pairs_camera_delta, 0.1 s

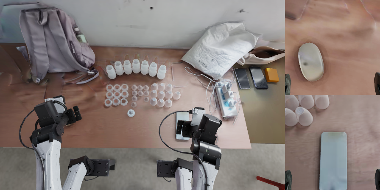R 226 132 733, 4 -23 97, 100 6 -2, 98. L -369 88 754, -19 -19 96, 95 -27 13, 98. Camera 887, 1 -36 -93

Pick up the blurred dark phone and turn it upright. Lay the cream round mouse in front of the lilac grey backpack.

R: position x=-3 y=+40 z=+42 rotation rx=+3.5 ry=+0.2 rz=+1.0 | L: position x=-26 y=+37 z=+43 rotation rx=+3.1 ry=-5.0 rz=-10.9
